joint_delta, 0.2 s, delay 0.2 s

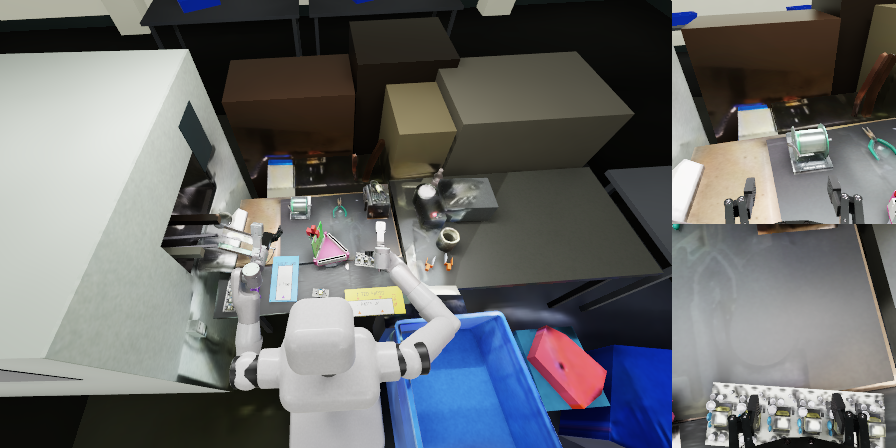R joints 33 39 -42 -97 104 42 -68, 514 -242 56, 52 -7 -85, -13 -99 0, 69. L joints -12 15 0 -116 -18 52 -1, 570 226 250, 96 -14 -26, -15 -99 -1, 70. Camera -110 -30 1330, 53 -2 -85, -6 -100 -2

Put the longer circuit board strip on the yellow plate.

R568590443529402671791501
